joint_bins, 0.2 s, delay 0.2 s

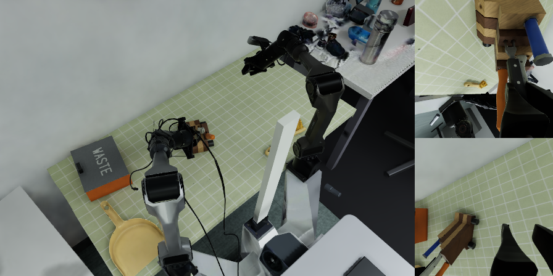R joints -24 87 -73 33 61 -15, 371 -343 232, 50 29 -82, -23 -86 -45, 33. L joints -31 93 -58 -64 41 -38, 283 -9 173, 14 -76 -63, 75 -33 57, 18. Camera -321 443 1147, 47 -39 -79, -64 -77 0

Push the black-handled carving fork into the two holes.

128 128 128 128 128 128 84 128 131 128 125 127 132 7
